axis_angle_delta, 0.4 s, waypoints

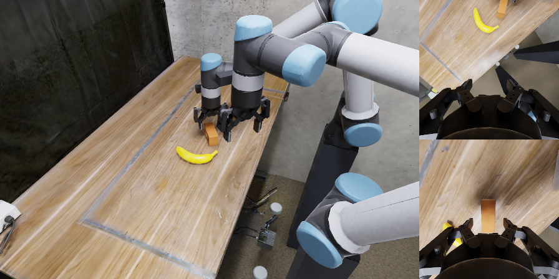R 527 -28 76, -1 0 -100, -80 -60 1, 77. L 326 248 304, 0 0 -100, -67 -74 0, 85. Camera 191 826 790, 28 -70 -65, -93 -37 0

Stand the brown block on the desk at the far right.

right position: -0.1 0.3 -3.0; rotation: 0.00 0.00 1.00 0.4; gripper: 6.4
left position: 0.0 0.0 0.0
